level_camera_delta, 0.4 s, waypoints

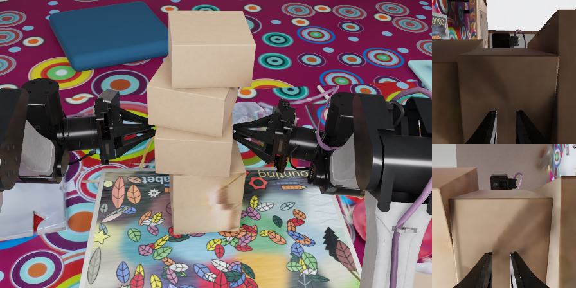R 72 528 692, -97 1 23, 1 100 -2, 13. L -90 530 695, 98 0 21, -1 -100 2, 13. Camera 714, 3 63 78, 100 -5 0

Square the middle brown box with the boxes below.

R489499499501498501499 L513500497500501500499
